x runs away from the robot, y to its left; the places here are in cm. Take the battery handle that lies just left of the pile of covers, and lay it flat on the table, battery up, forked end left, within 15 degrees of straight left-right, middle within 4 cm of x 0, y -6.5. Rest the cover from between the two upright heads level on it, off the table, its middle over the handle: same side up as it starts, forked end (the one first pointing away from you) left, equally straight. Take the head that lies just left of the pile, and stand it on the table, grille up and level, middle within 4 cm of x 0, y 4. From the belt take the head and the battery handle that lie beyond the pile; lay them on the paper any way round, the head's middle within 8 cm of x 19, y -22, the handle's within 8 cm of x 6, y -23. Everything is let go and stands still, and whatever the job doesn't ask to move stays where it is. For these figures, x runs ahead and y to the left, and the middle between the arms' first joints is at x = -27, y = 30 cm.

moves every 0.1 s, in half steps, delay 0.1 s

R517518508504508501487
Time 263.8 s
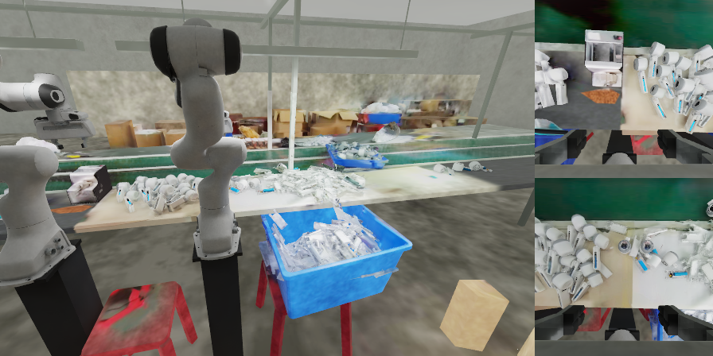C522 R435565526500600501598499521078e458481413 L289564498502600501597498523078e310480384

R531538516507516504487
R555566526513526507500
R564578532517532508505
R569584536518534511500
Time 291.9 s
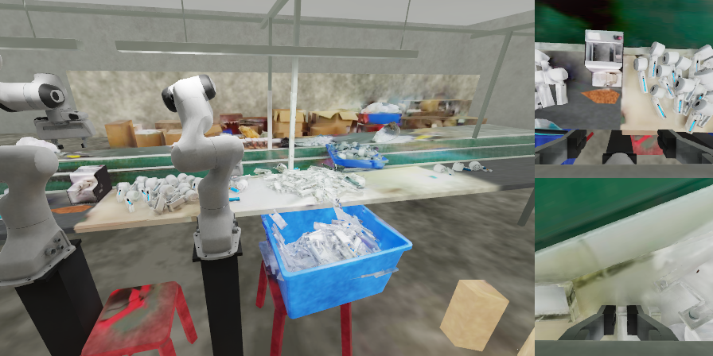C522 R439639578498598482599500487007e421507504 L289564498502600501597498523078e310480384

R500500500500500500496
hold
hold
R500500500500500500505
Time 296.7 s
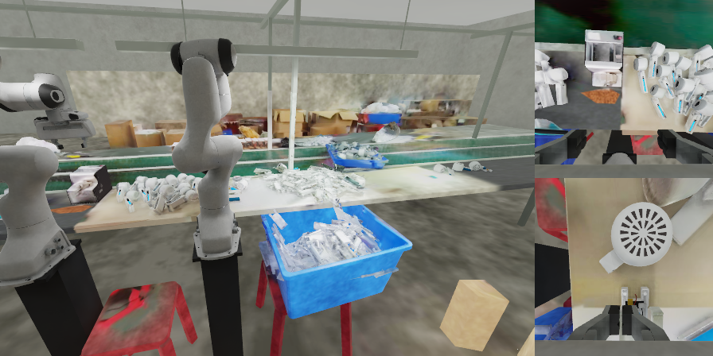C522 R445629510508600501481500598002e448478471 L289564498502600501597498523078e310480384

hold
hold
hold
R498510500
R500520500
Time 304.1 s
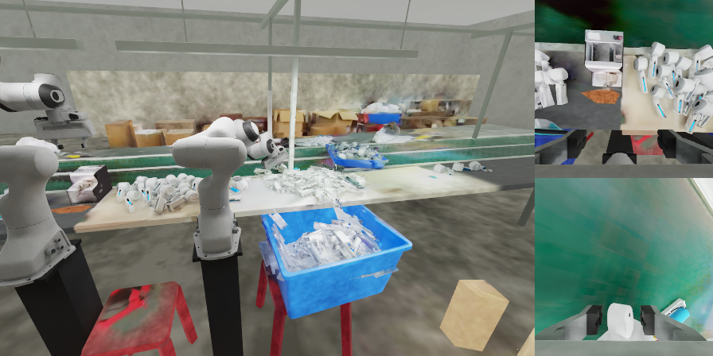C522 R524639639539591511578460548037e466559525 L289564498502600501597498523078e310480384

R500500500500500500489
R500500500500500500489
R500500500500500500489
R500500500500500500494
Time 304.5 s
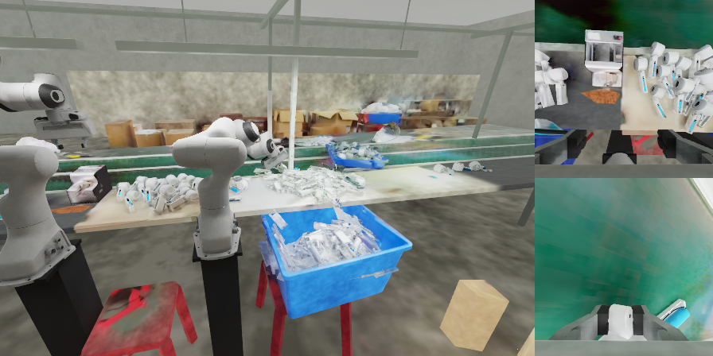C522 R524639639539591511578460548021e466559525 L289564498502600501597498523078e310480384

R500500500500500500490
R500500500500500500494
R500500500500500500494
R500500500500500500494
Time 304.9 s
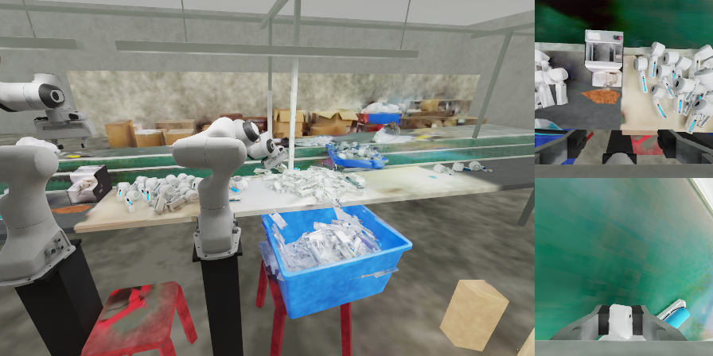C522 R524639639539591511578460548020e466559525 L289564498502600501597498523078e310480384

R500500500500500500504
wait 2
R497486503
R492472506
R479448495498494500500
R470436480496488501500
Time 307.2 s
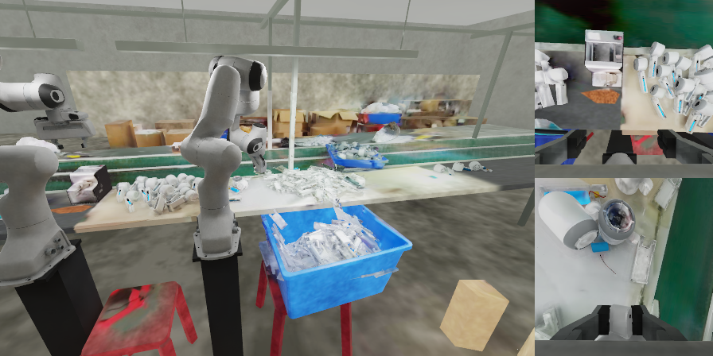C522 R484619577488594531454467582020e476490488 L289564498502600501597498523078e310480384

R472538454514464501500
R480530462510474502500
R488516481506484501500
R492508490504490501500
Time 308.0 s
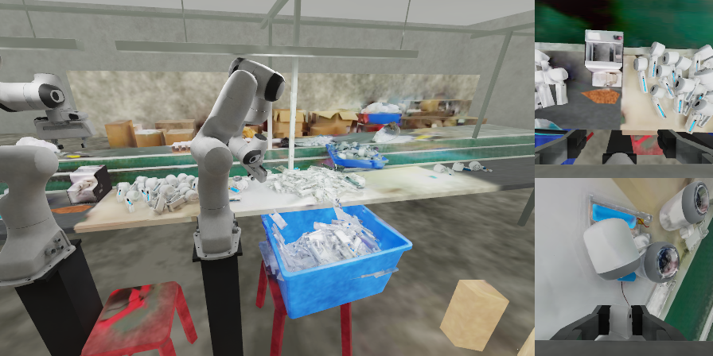C522 R477627566478591535434460563020e492495483 L289564498502600501597498523078e310480384

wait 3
R500510500
R500520500
R502520500
R501518502
R501514502
R500518502
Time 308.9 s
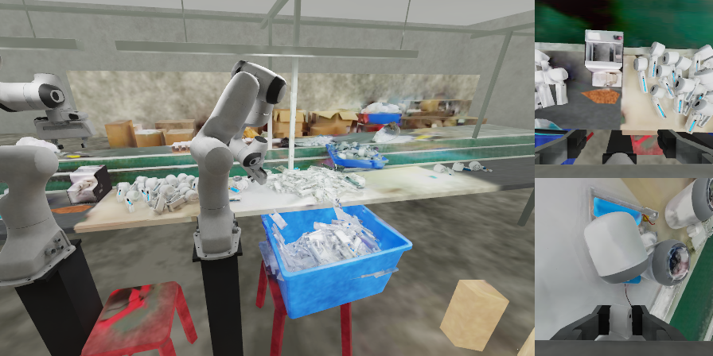C522 R478630566478591535434460563020e494497485 L289564498502600501597498523078e310480384

R501518502
R501510502
R501510502
R500514502
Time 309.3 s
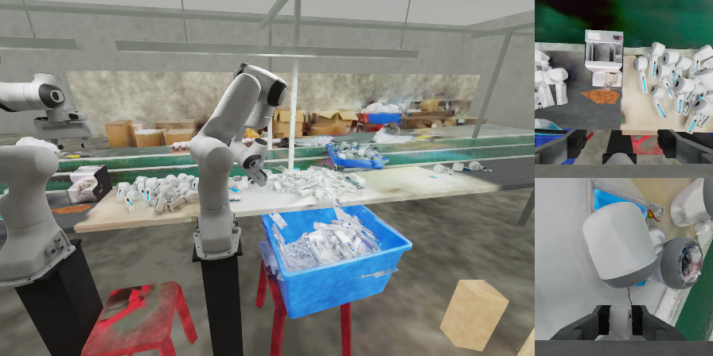C522 R478633566478591535434460563020e495500486 L289564498502600501597498523078e310480384

R501514502
R501508502500500500516
R501500502500500498516
R500500500500500500512
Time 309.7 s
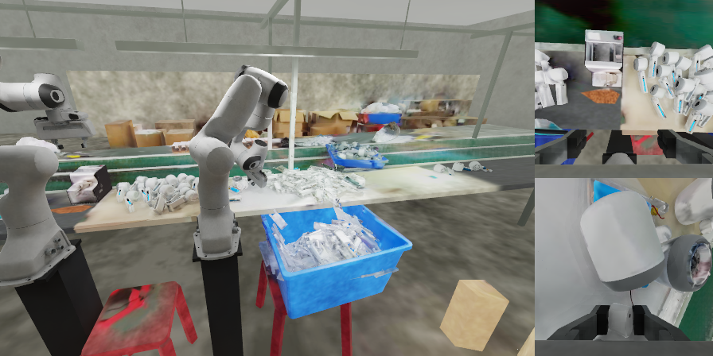C522 R478634566478591535434460563030e495501487 L289564498502600501597498523078e310480384

hold
hold
hold
hold
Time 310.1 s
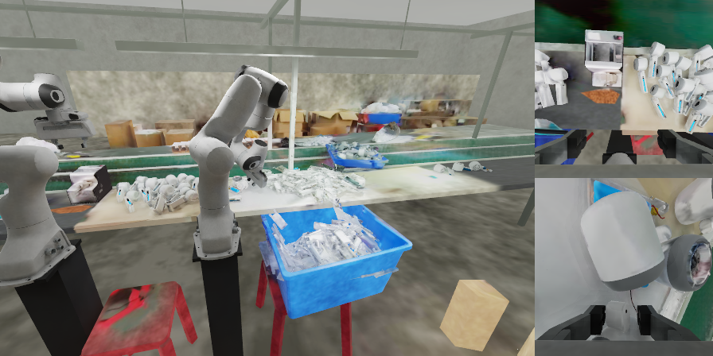C522 R478634566478591535434460563033e495500487 L289564498502600501597498523078e310480384

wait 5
R503484495
R509468488
R517446482
R519436480499500498500
R520446503499496494500
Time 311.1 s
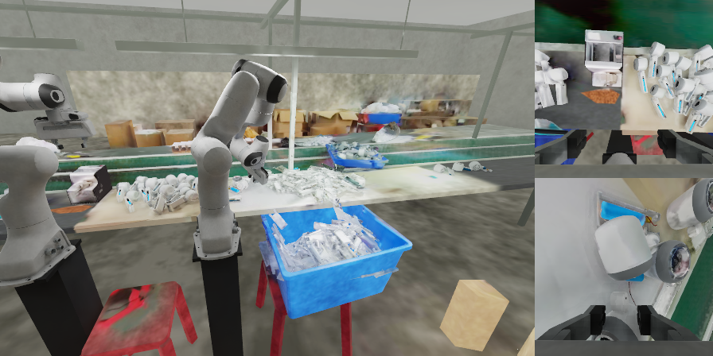C522 R480627564478591535434460563033e493495482 L289564498502600501597498523078e310480384

R521460524498492491500
R523478549499490489500
R529486557497490487500
R528490569498490485540
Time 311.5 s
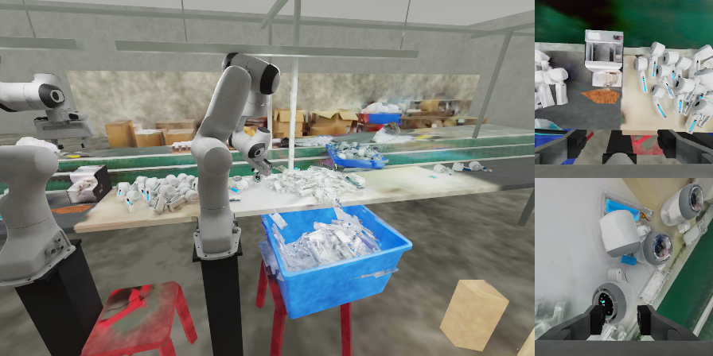C522 R484619569481592534428464560033e487490479 L289564498502600501597498523078e310480384

R526490577498488483540
R530490594497486481530
R532494603495484480509
R534498613493484478500
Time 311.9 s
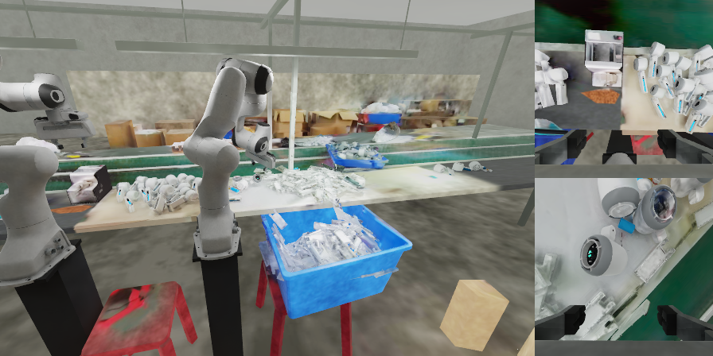C522 R490616587491595531418475551076e480493490 L289564498502600501597498523078e310480384

R535498616493482478500
R535502616493482478500
R537504616493484478500
R545508612491484477500
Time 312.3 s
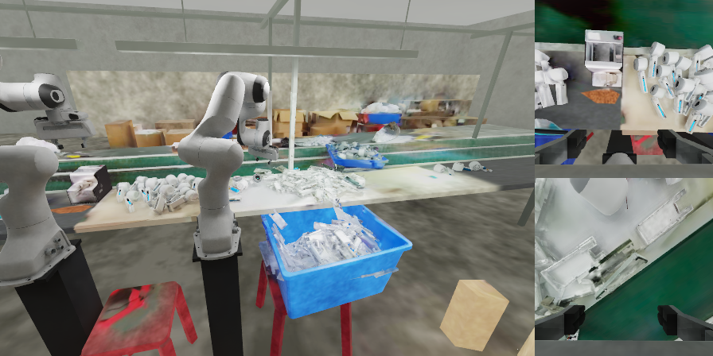C522 R495616608500596527410489541077e477501501 L289564498502600501597498523078e310480384

R546512612491482477500e507592564
R558516607491482479500e514608559
R570520602493484480500
R578528583493488486500
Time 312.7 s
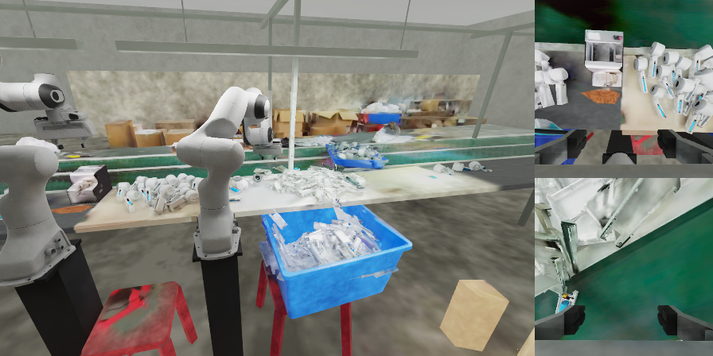C522 R507618632514597522404507527077e477522515 L289564498502600501597498523078e310480384

R584530568495492488500
R586532538497496495500
R582530518
R559524502
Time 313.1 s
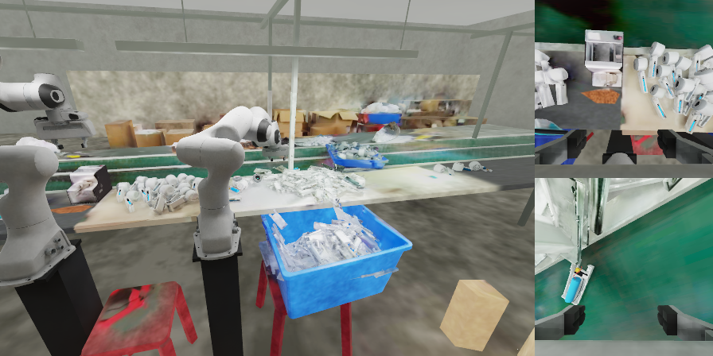C522 R521624643519596520404515522077e480546521 L289564498502600501597498523078e310480384

R542516498
R519508498
R511504499
R504502499e502500499
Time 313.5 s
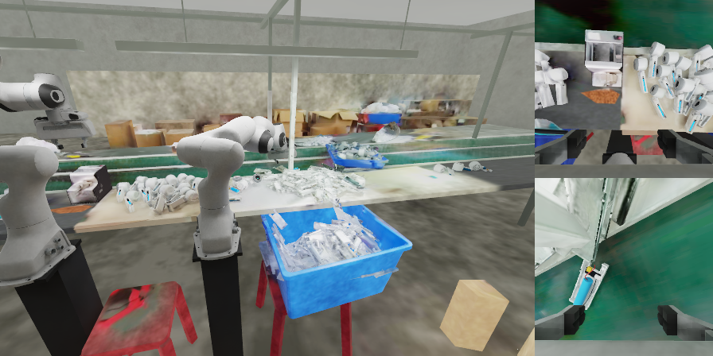C522 R531628643519596520403514522077e482559521 L289564498502600501597498523078e310480384

hold
hold
hold
hold
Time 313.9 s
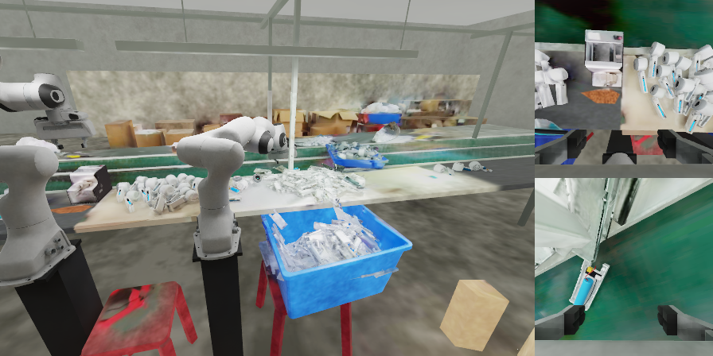C522 R531628643518596520403514522077e482560521 L289564498502600501597498523078e310480384

R505512497500498498500
R508524494502496499500
R515536491504496499500
R516534492
R513524497504498499500
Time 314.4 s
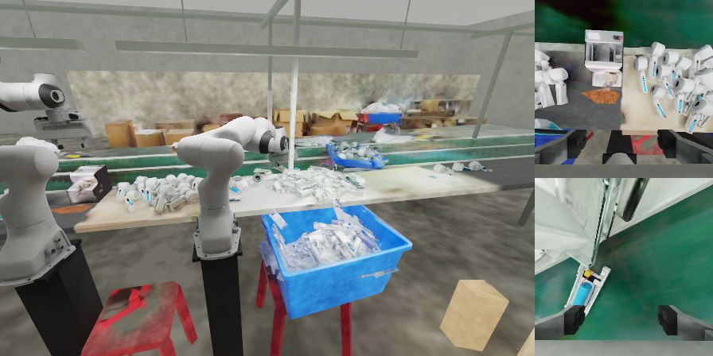C522 R534634641519596522403514520077e483560520 L289564498502600501597498523078e310480384

R507518504507504498500
R509516504509508498500
R512516501507508498500
R508510502504504499500
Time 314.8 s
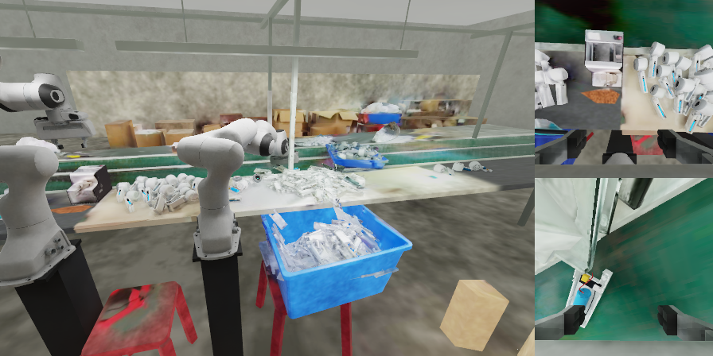C522 R535637641520595525404514523077e484562520 L289564498502600501597498523078e310480384

R506508501504504499500
R505508503505506497500
R503512503505506497500
R501512502
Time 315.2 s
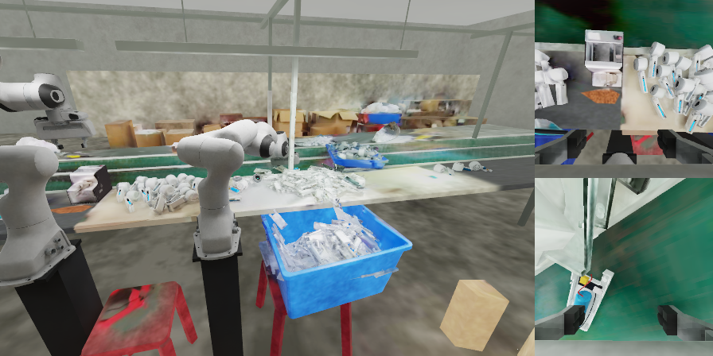C522 R537639642522593528405514528077e484564519 L289564498502600501597498523078e310480384

R500510502
R500510500
R500508498
R499508498
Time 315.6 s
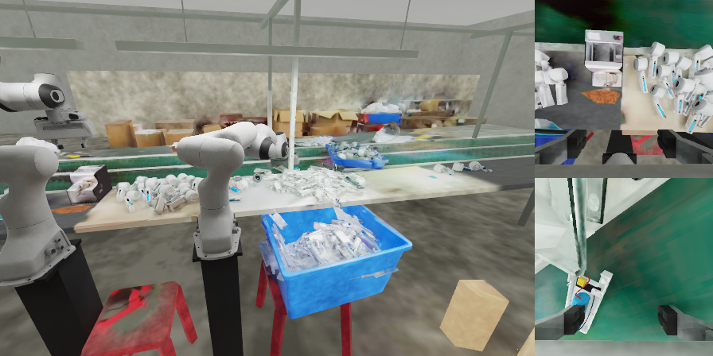C522 R537640642523593529405515529077e483567519 L289564498502600501597498523078e310480384

R499508498
R499508498
R499508498
R499508498
R499508498
R499508498
R499508498
R499508498
R499508498
R499508498
R497508497500498502500
R495508497498496501500
R491508496495492503500
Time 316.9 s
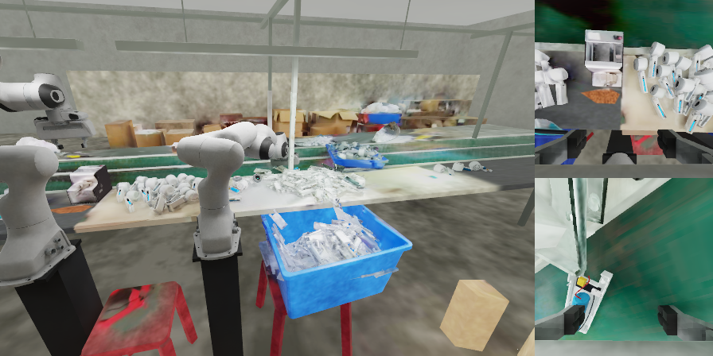C522 R537640642523593528405515528077e484567519 L289564498502600501597498523078e310480384

R489506495495490503500
R485506494495488505500
R483506494493486504500
R483506496493488502500
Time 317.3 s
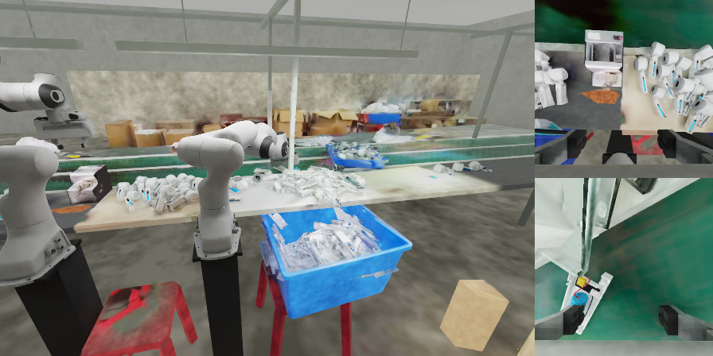C522 R536640642520594527403515519078e484565519 L289564498502600501597498523078e310480384

R484506498495490503500
R484506500498494501500
R484504500
R487500503
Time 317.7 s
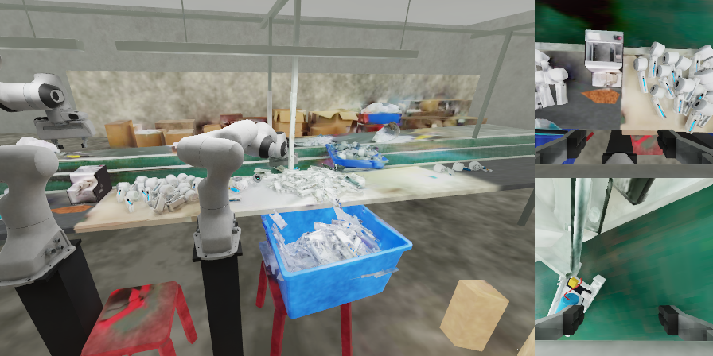C522 R533641641517595525402514513078e484564520 L289564498502600501597498523078e310480384

R489498503
R487498503
R489498501
R489498501
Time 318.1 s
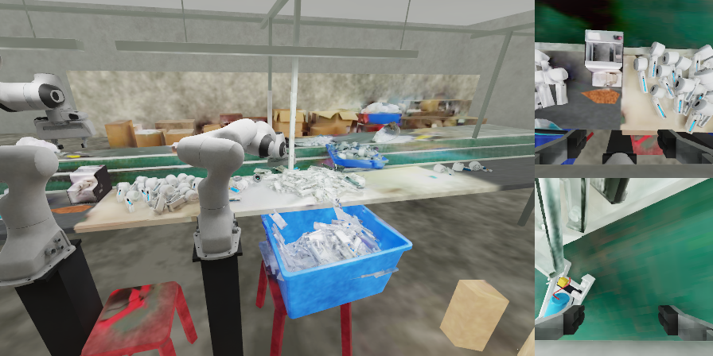C522 R530641642517595525402514513078e483563520 L289564498502600501597498523078e310480384

R489498503
R489498503
R489496503
R489484503
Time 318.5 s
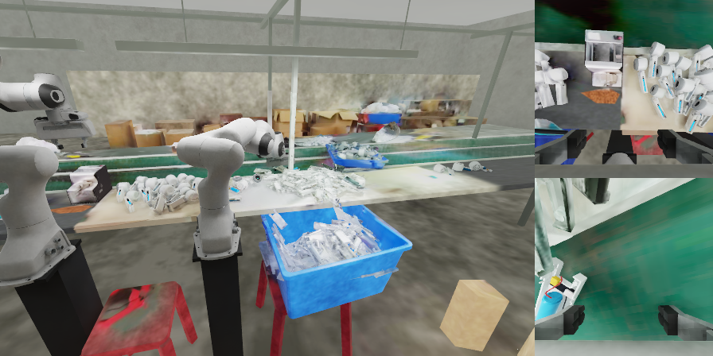C522 R528641642517595525402514513078e482561520 L289564498502600501597498523078e310480384

R487474503
R487454501
R487444501
R489448501
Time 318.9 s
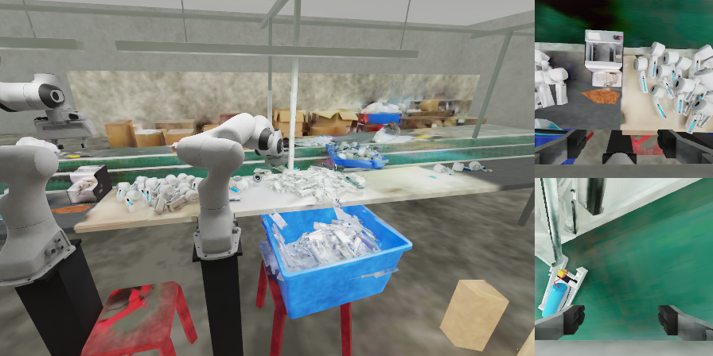C522 R525635643517595526402514513078e482554521 L289564498502600501597498523078e310480384

R492458500
R494482499
R498494500
hold
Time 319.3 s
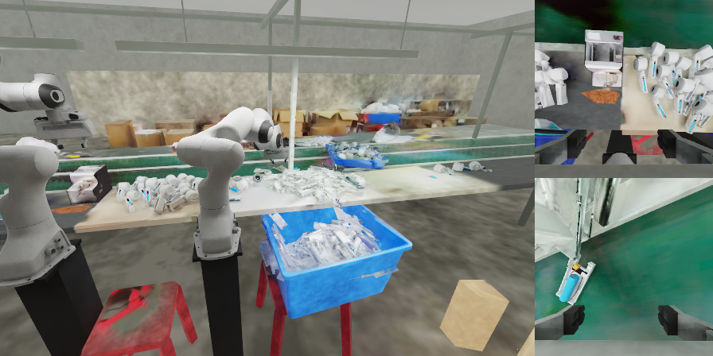C522 R523628643517595525402514513078e482547521 L289564498502600501597498523078e310480384

hold
hold
hold
hold
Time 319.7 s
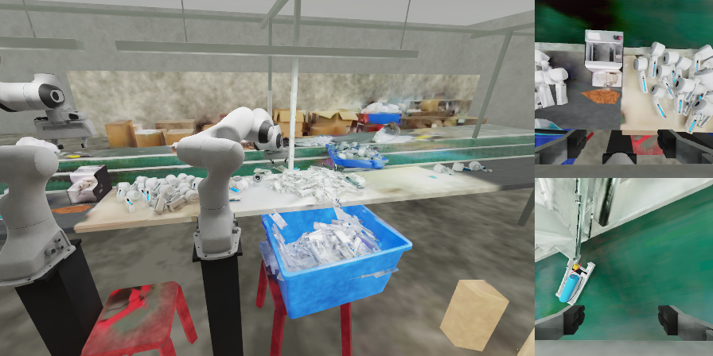C522 R524628643517595525402514513078e482547521 L289564498502600501597498523078e310480384

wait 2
R514502495496498493494
R525502492492496484494
R540504489488494474489
R544506488487492470489
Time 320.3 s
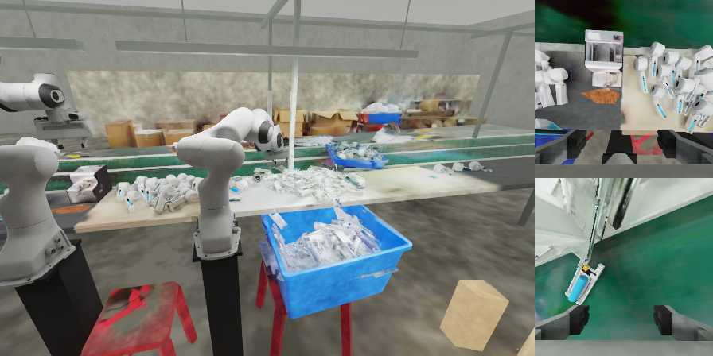C522 R526628642522595523403520511068e482548521 L289564498502600501597498523078e310480384

R551506486486492466489
R551506484488492466489
R549504485488492466489
R549504485487492468495
